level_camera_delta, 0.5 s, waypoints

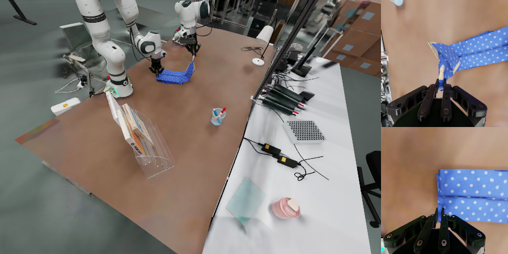R -225 827 1145, -1 100 -3, 100 1 1, 12. L 88 642 1209, 24 97 1, -91 22 34, 12. Camera 869, 7 81 58, 100 -9 0

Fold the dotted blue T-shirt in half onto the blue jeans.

R502477502503501499523 L499488504499501499488
